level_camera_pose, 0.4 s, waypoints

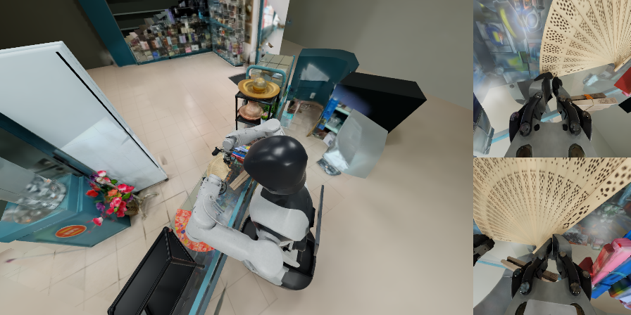R -99 1010 689, -18 98 -11, 39 18 90, 0. L -135 1031 483, 8 94 34, 40 -35 85, 0. Camera 1041, -1 80 60, 100 1 0
R475753422482598489539518590000 L466758371508594534540465585000

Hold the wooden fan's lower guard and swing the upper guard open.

R478753423483598489539517590000 L466758370508594534539466585000
